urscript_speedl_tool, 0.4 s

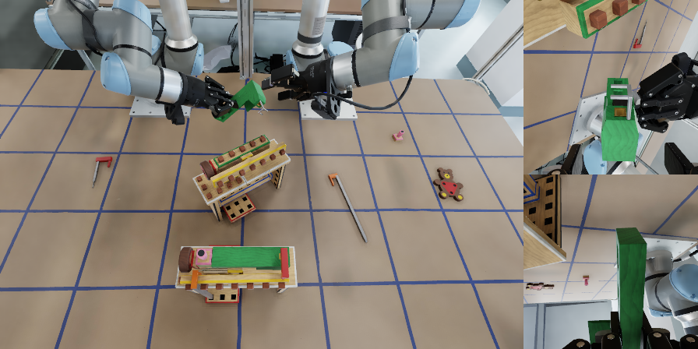R -55 514 536, 77 54 33, -34 -9 94, 17. L 46 447 510, -78 56 28, -62 -72 -31, 73. Camera 809, 4 87 50, 100 -4 0

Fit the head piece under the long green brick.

speedl(in_tool([0.000, 0.000, 0.000, 0.00, 0.00, 0.00]), a=5) # right
rq_move(255) # right
speedl(in_tool([-0.005, 0.001, 0.010, -0.01, -0.02, 0.01]), a=5) # left
rq_move(43) # left
